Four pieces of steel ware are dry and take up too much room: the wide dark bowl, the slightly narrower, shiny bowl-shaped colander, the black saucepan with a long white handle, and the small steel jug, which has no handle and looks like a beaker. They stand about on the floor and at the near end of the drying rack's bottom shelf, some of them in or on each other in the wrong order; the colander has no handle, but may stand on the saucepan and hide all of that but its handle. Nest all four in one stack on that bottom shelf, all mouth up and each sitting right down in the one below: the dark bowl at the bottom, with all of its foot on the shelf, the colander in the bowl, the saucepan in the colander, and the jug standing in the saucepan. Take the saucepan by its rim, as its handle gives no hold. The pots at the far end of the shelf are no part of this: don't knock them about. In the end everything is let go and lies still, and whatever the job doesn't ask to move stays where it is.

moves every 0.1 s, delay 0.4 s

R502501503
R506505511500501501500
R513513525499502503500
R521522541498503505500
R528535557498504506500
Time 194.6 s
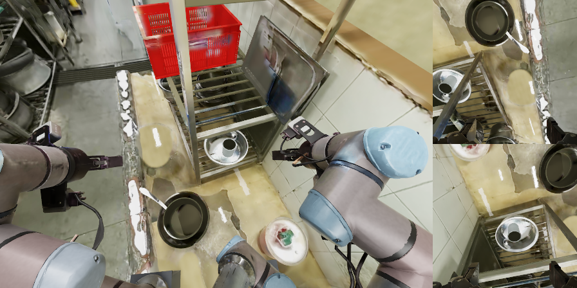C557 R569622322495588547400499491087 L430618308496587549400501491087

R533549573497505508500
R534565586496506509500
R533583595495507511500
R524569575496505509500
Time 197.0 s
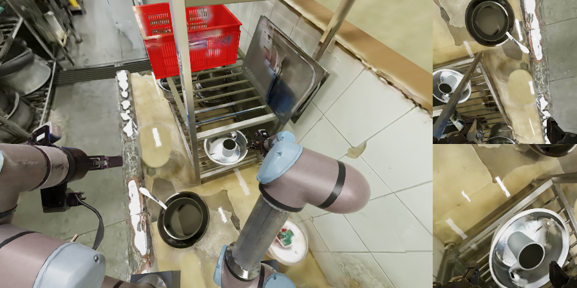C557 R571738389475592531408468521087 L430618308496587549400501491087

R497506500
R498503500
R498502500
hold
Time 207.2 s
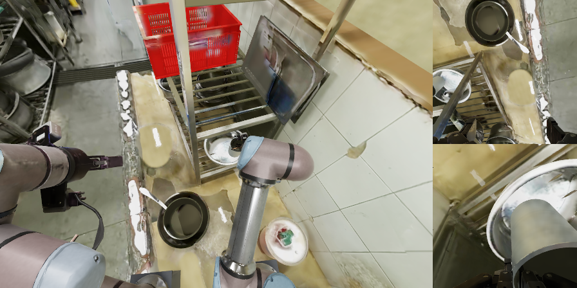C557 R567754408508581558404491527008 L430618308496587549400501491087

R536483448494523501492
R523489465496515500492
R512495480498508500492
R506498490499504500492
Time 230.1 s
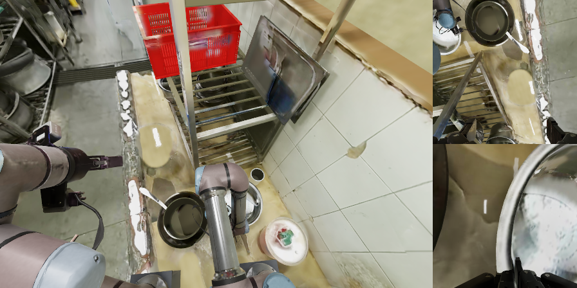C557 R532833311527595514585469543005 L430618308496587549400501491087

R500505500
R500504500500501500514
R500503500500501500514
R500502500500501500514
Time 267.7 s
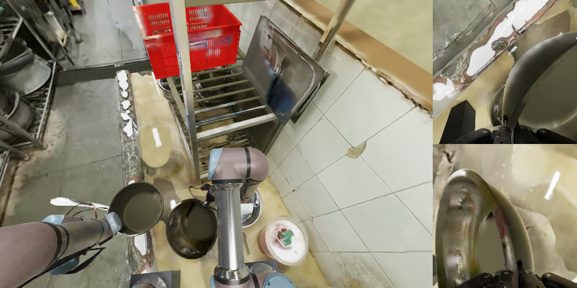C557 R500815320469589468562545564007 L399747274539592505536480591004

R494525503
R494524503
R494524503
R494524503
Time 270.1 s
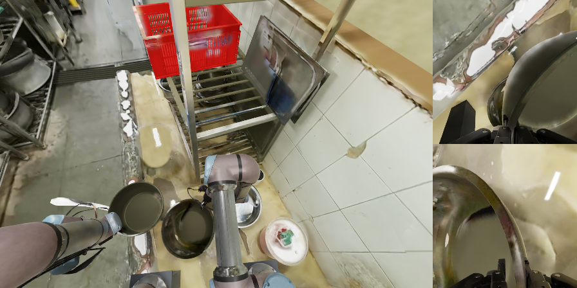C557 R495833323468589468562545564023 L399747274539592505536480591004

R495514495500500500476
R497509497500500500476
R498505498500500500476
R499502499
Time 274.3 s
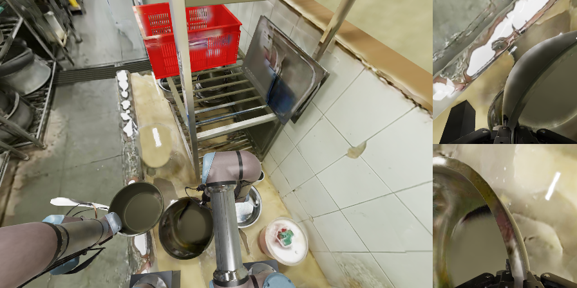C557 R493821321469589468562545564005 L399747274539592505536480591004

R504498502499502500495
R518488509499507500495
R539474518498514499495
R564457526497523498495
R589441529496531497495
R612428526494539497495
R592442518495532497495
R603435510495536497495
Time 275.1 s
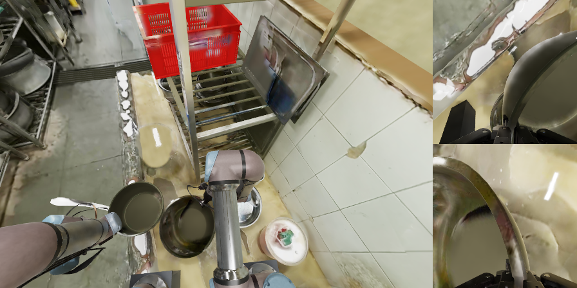C557 R497818323467589469565545561005 L399747274539592505536480591004

R610431498494539497495
R588444495495532498495
R596439485494536498495
R596437474493539499495
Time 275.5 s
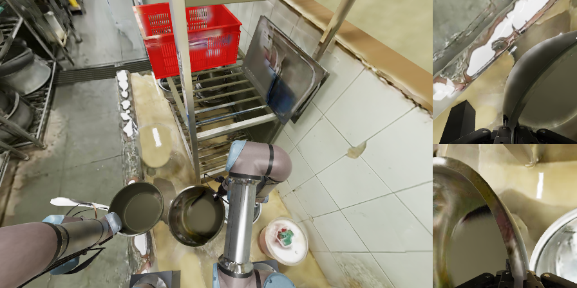C557 R522802331461589476581545536005 L399747274539592505536480591004

R598434464493543499495
R593434456493544499495
R580441453493541499495
R562452457494534500495
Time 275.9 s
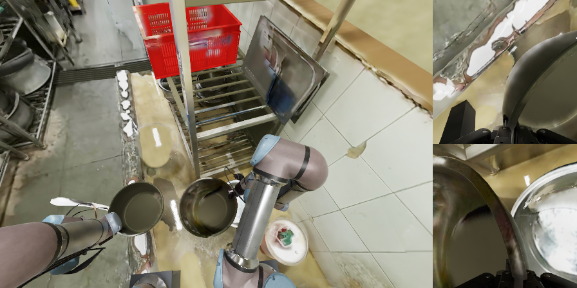C557 R543788330457589483589545512005 L399747274539592505536480591004

R544465465495526500495
R527478477497517500495
R515488486498510500495
R507494492499505500495
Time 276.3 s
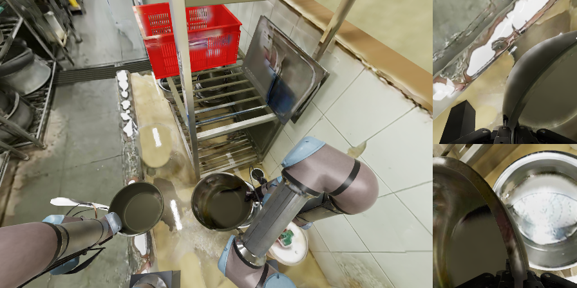C557 R568771320454589496586544474005 L399747274539592505536480591004

R503497496
R501499498
hold
hold
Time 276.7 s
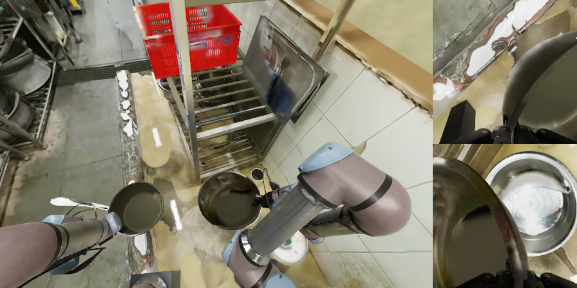C557 R574766315453588500582543462005 L399747274539592505536480591004

hold
R502502504
R507506516500502498495
R514512534500505496495
R520519557500508494495
R524525581501511492495
R523531604502514492495
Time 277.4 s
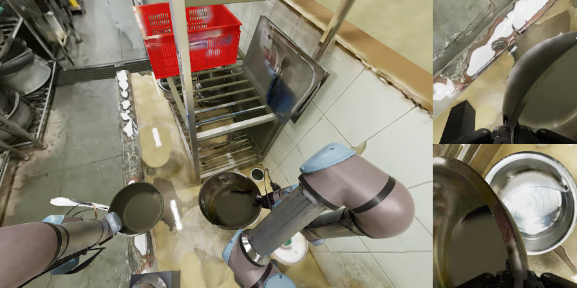C557 R575766315453588500581543461005 L399747274539592505536480591004

R518534624504516492495
R511527601503513494495
R502528610505514494495
R491528618506515495495
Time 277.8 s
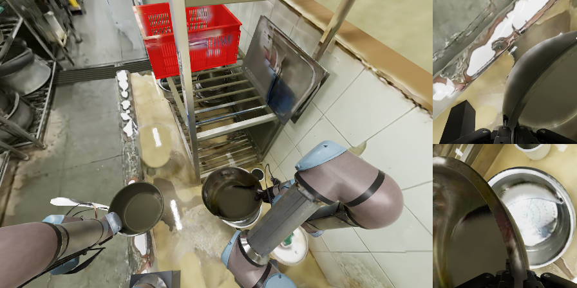C557 R580770330458591503581539455005 L399747274539592505536480591004

R480530631507517496495
R480523606506513498495
R470522607507514499495
R461520604508513501495
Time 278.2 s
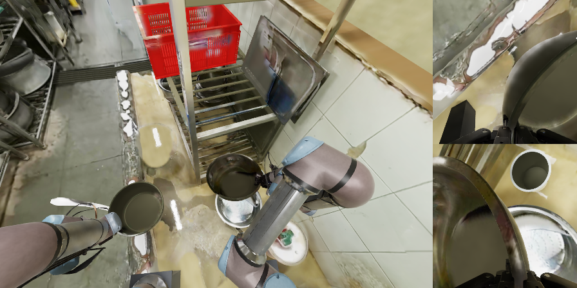C557 R582777356465593511577536447005 L399747274539592505536480591004

R453519604508513502495
R449517598508513503495
R451514583507511503495
R460510562506508503495
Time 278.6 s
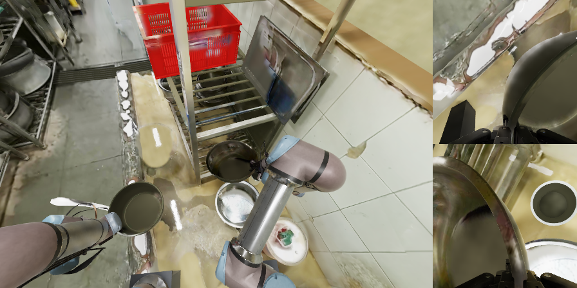C557 R577783381468593519571537440005 L399747274539592505536480591004

R472507540504505502495
R483504524503503501495
R491502513
R495501507
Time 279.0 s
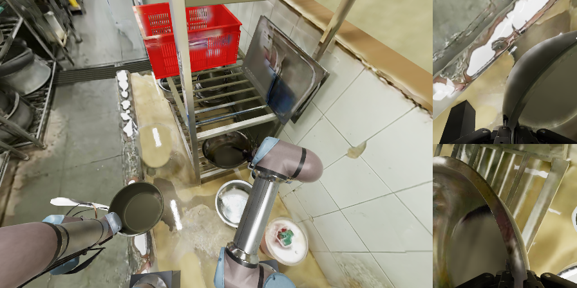C557 R564787406469591529563542435005 L399747274539592505536480591004

R498500504
R499500502
hold
hold
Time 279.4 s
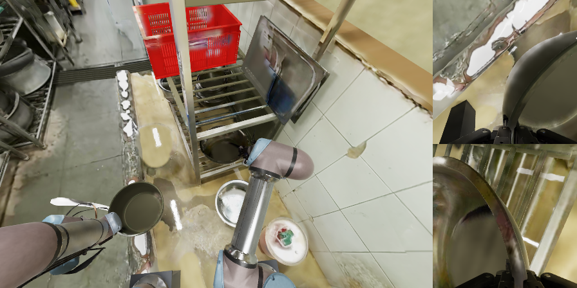C557 R561788411469590531561544434005 L399747274539592505536480591004

hold
hold
R500506500
R500512500
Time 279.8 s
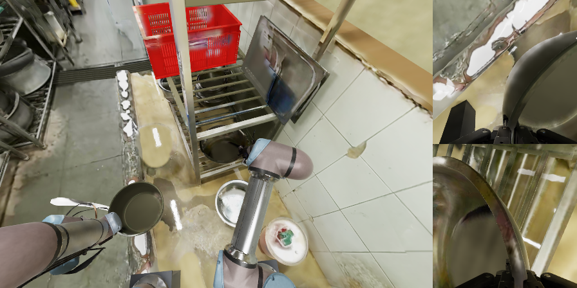C557 R560788411469590532561544434005 L399747274539592505536480591004

R500514500
R500518500
R500520500
R500519500
R500516500
R500512500
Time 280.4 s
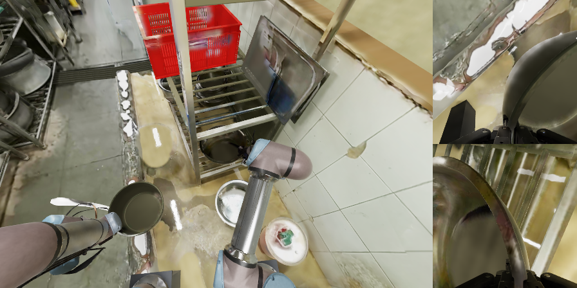C557 R560791411469590532561545434005 L399747274539592505536480591004

R500509501
R500508501
R500506500
R500505500
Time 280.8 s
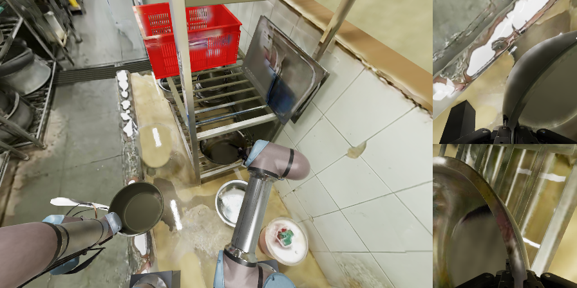C557 R560795411469590532561545434005 L399747274539592505536480591004

R500504500500500500517
R500503500500500500517
R500502500500500500517
R500500500500500500517
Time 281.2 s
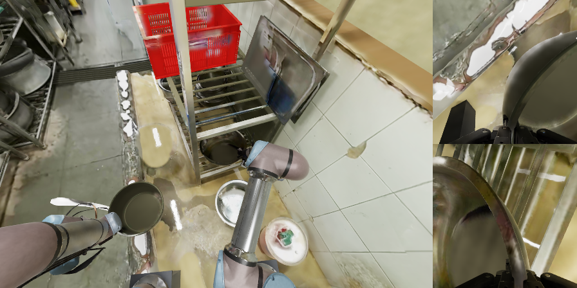C557 R560797411469590532561545434005 L399747274539592505536480591004

R502495497499500500509
R504490495
R505485493
R507483493
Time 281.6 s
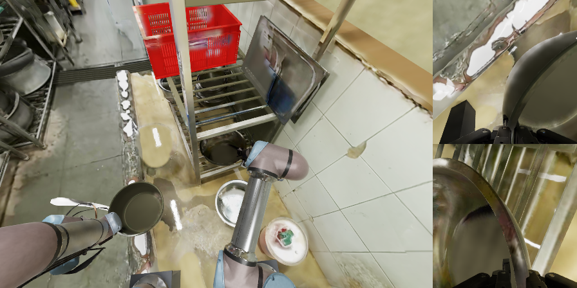C557 R560797412469589532561545434017 L399747274539592505536480591004

R507482492
R507481492
R508479492
R507481493
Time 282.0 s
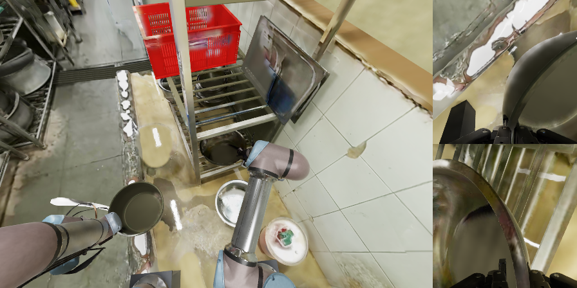C557 R561796411469589532561545434022 L399747274539592505536480591004

R507481492
R508480492
R508479491
R507481492
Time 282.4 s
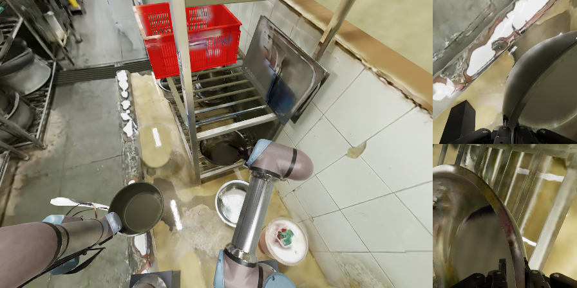C557 R562791409469590532561545434022 L399747274539592505536480591004

R507481492500500500540
R507480492500500500540
R508479492500500500540
R507481492500500500540
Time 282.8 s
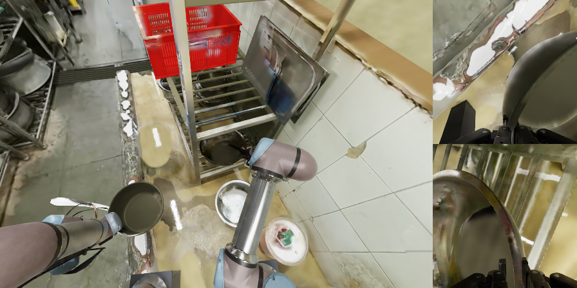C557 R564787408469590532561545434022 L399747274539592505536480591004

R506486494500500500528
R504491495500500500513
R503495497
R502497498
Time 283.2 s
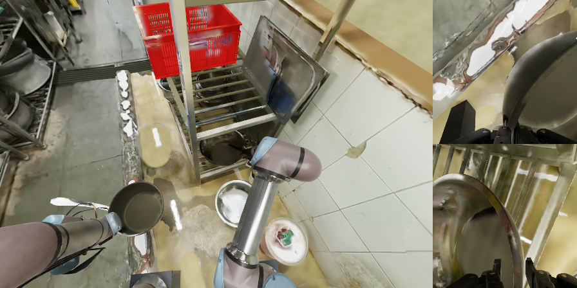C557 R566782406469589532561545434049 L399747274539592505536480591004

R501498499
hold
hold
hold
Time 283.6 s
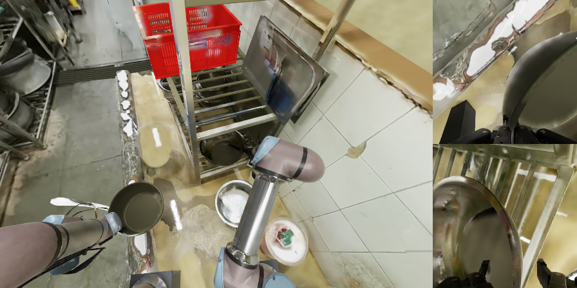C557 R566780405469589532561545434062 L399747274539592505536480591004

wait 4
R508508490494507502500
R521521471484519505500
R527527461479526506500
R523524465482523506500
R516518475487517504500
R509511485492510502500
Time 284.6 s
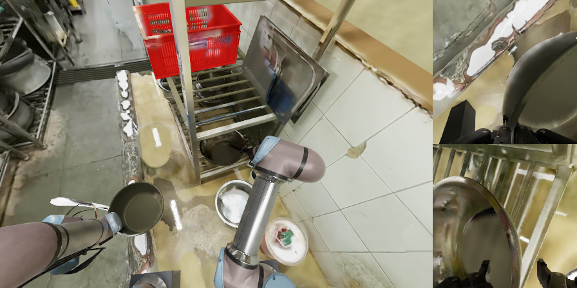C557 R568780404469590531558544431062 L399747274539592505536480591004

R504507492496505501500
R501505495498502501500
R500504497
R499503498
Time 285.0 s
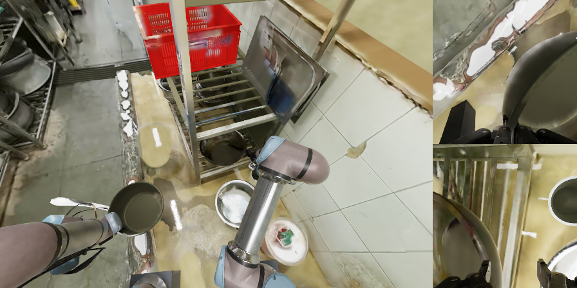C557 R573784397470592524544535418062 L399747274539592505536480591004

R499503499
R499502499
R499502499
hold
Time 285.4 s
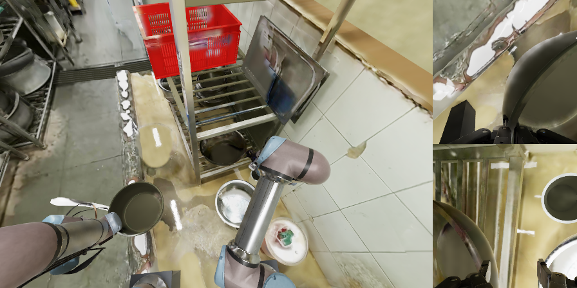C557 R574786395470593522541534415062 L399747274539592505536480591004

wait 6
R500505498498502500500
R501517492493508502500
R502535483486516505500
R502555471478525507500
R502572460471532509500
R501582451466538509500
R499586444463540508500
R498582443463539506500
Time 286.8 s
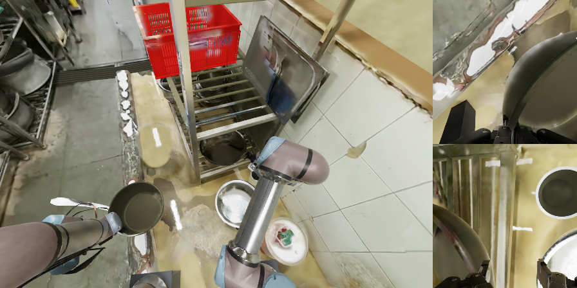C557 R574791393469593518533528410062 L399747274539592505536480591004

R497571447466534504500
R497554458474527502500
R498535471482518501500
R499520483490510501500
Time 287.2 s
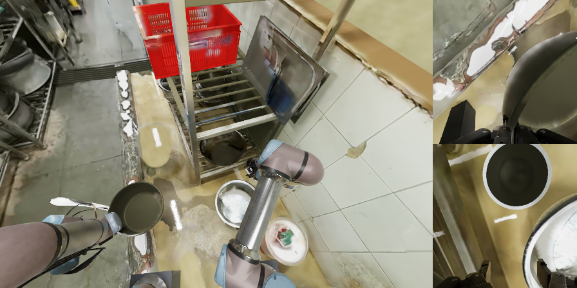C557 R574811381465594501502502400062 L399747274539592505536480591004

R500510491495505500500
R500505496497502500500
R500502498
hold
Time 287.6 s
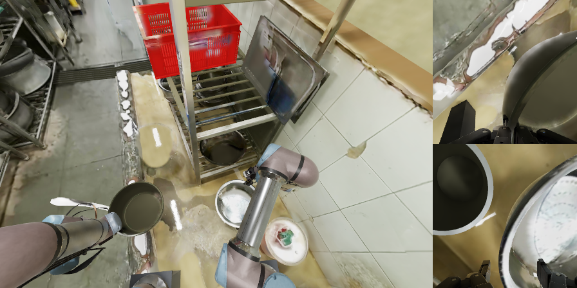C557 R573823372463592490483483403062 L399747274539592505536480591004

hold
hold
hold
R498505501
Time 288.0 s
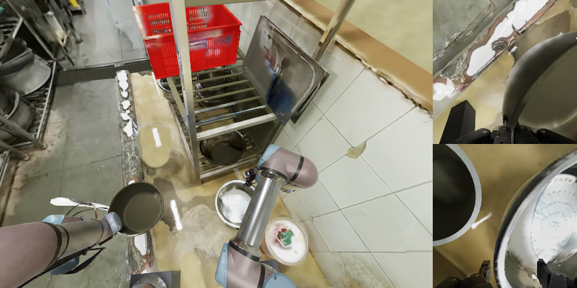C557 R573825370463592488480479404062 L399747274539592505536480591004

R496511503
R494516503
R493520503500501500500
R492521502
R492522501
R491522500
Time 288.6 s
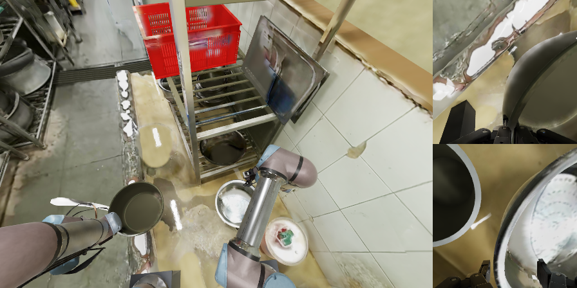C557 R573826370463592487480479404062 L399747274539592505536480591004

R491521499
R492520499
R493517499
R495512499501500500460
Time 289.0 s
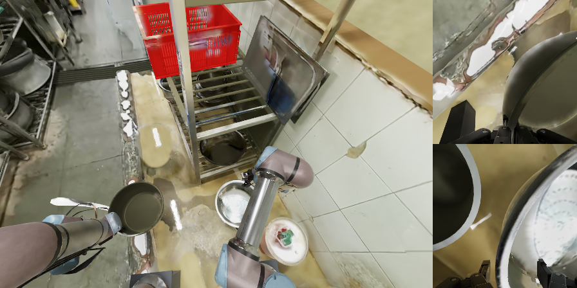C557 R571831371463592487479479405062 L399747274539592505536480591004

R497508500501500500460
R498504500501500500460
R499502500
R500501501500500500460
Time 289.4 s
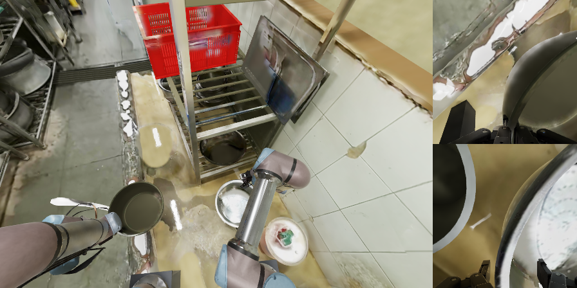C557 R569835370463592488479479405062 L399747274539592505536480591004

R500501500500500500466
R500500500500500500478
R500500500500500500478
R500500500500500500487
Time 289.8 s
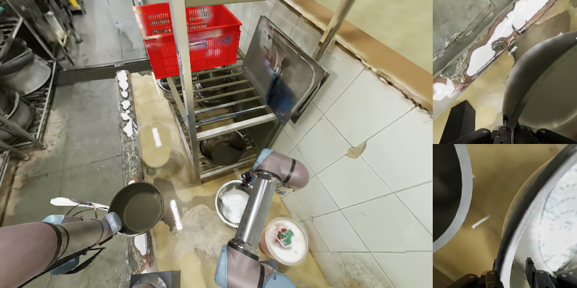C557 R569837370463592488479479404022 L399747274539592505536480591004

R500500500500500500492
R500500500500500500494
R500498500500500500495
R500498500500500500495
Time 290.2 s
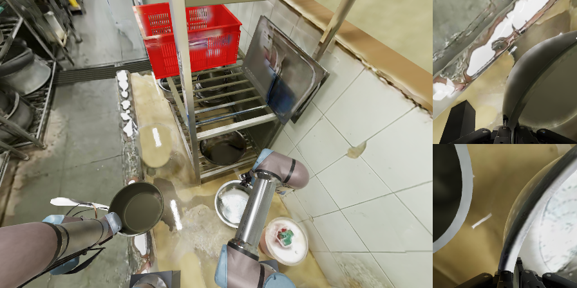C557 R569837370463592488479479404006 L399747274539592505536480591004

R500498500
R500498500
R500498501
R501498501
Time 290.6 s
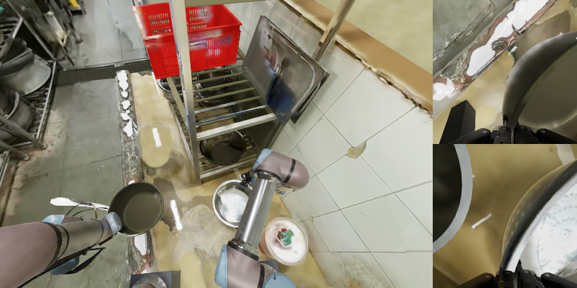C557 R568837370463592488479479405005 L399747274539592505536480591004

R501496501495500502495
R501495501490500503495
R501489501490500503495
R501484501491500502495
R500481501494500501495
R501477502497500500495
R501475502
R500474501
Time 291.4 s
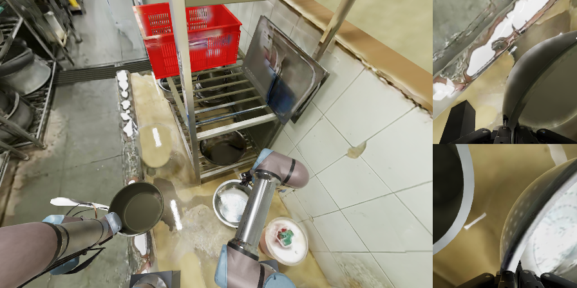C557 R568836370461590482480473406005 L399747274539592505536480591004

R500480501
R500486501
R500491501
R500495501
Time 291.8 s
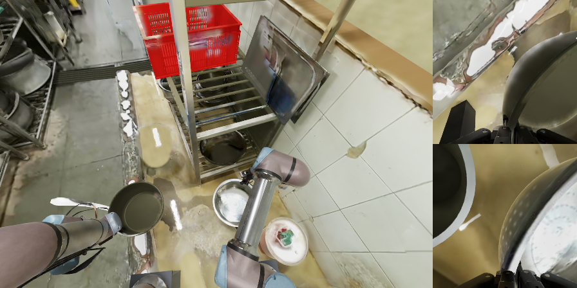C557 R569831370461589479480469407005 L399747274539592505536480591004

R501497501
R501498501
R501498501
R501498501
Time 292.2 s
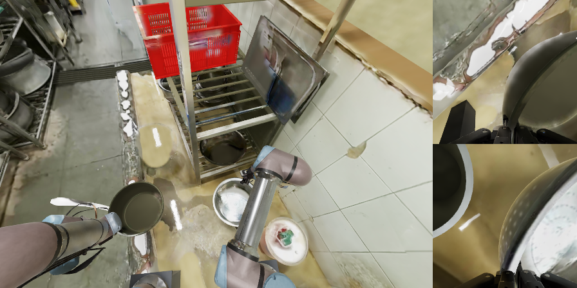C557 R568827370461589479480469407005 L399747274539592505536480591004

R501498501
hold
hold
hold
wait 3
